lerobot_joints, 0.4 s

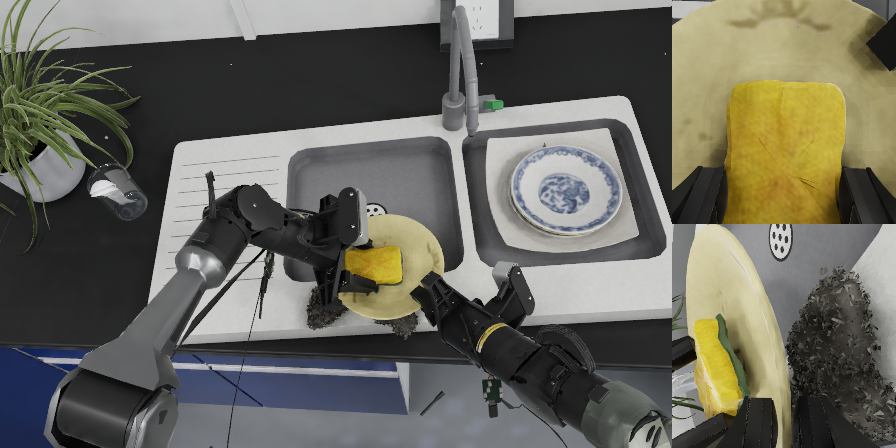R joints 45 89 -44 1 -8 89, 296 4 134, 60 60 -53, -35 -40 -85, 5. L joints -13 103 -78 -39 63 87, 346 89 145, 7 -59 -80, -100 -9 -2, 45. Camera 19 -8 855, 48 17 -86, 7 -98 -16
{"right_j1.pos": 45.4, "right_j2.pos": 89.5, "right_j3.pos": -43.7, "right_j4.pos": 1.3, "right_j5.pos": -8.1, "right_j6.pos": 89.1, "right_grip.pos": 5, "left_j1.pos": -13.5, "left_j2.pos": 102.8, "left_j3.pos": -77.9, "left_j4.pos": -39.2, "left_j5.pos": 63.2, "left_j6.pos": 87.2, "left_grip.pos": 46}

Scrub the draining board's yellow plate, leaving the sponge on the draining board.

{"right_j1.pos": 44.7, "right_j2.pos": 88.9, "right_j3.pos": -44.0, "right_j4.pos": 0.3, "right_j5.pos": -9.7, "right_j6.pos": 91.4, "right_grip.pos": 0, "left_j1.pos": -17.3, "left_j2.pos": 99.9, "left_j3.pos": -82.9, "left_j4.pos": -35.7, "left_j5.pos": 63.4, "left_j6.pos": 72.6, "left_grip.pos": 41}
